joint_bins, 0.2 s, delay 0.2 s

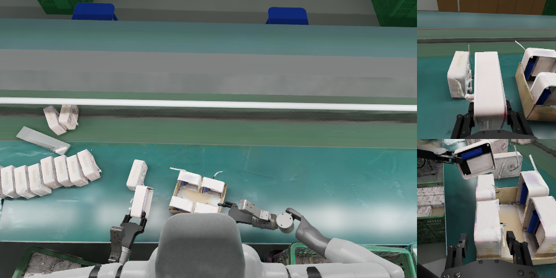R joints 7 68 -62 -109 36 -16 24, 241 -60 134, 20 92 -34, 97 -23 -5, 59. L joints 36 77 53 -118 -27 -50 50, 235 260 130, 95 -20 -26, -17 -98 12, 43. Camera 22 1 1258, 44 -1 -90, 1 -100 2

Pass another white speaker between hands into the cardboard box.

151 117 137 152 163 147 178 255 113 123 119 132 89 127 59 0
